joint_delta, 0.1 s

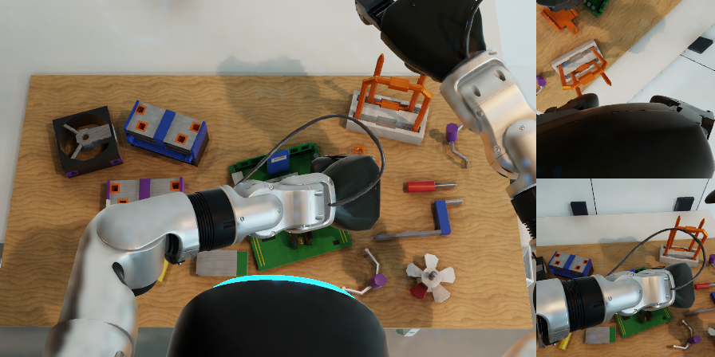R joints -59 -51 44 14 -33 -7 3, 423 -89 249, 38 25 -89, 47 78 42, 51, tips -32 53 137, -33 112 128, -56 40 57. L joints -62 15 -83 24 57 -5 -19, 305 -34 43, 29 38 -88, 14 -93 -35, 6, tips -1 77 128, 3 89 130, 43 42 57. Camera 0 0 859, 38 4 -92, 9 -100 -1

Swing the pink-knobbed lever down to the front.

R500500500500500500500505t500501500i500500500 L508490495510506506505497t500500500i500500500
